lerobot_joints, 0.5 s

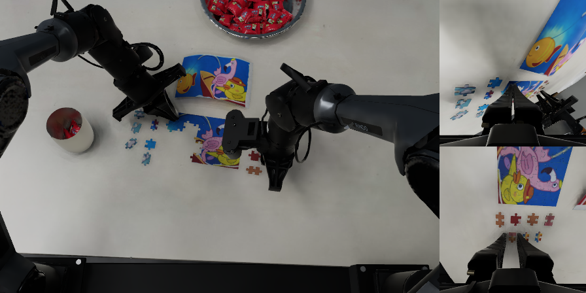R joints 38 110 -54 3 39 -50, 239 -102 18, -2 -1 -100, 99 -12 -2, 22. L joints -10 121 -76 -36 62 -11, 329 97 17, -20 -56 -81, 36 -81 47, 0. Camera -1 -4 704, 36 1 -93, 2 -100 0
{"right_j1.pos": 37.5, "right_j2.pos": 110.2, "right_j3.pos": -54.4, "right_j4.pos": 3.4, "right_j5.pos": 39.4, "right_j6.pos": -49.6, "right_grip.pos": 22, "left_j1.pos": -9.8, "left_j2.pos": 121.4, "left_j3.pos": -76.3, "left_j4.pos": -36.2, "left_j5.pos": 61.8, "left_j6.pos": -10.8, "left_grip.pos": 0}

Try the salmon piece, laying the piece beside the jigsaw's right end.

{"right_j1.pos": 30.8, "right_j2.pos": 89.4, "right_j3.pos": -45.4, "right_j4.pos": 3.0, "right_j5.pos": 51.0, "right_j6.pos": -39.0, "right_grip.pos": 50, "left_j1.pos": -6.8, "left_j2.pos": 93.9, "left_j3.pos": -66.0, "left_j4.pos": -22.0, "left_j5.pos": 66.2, "left_j6.pos": -19.8, "left_grip.pos": 21}
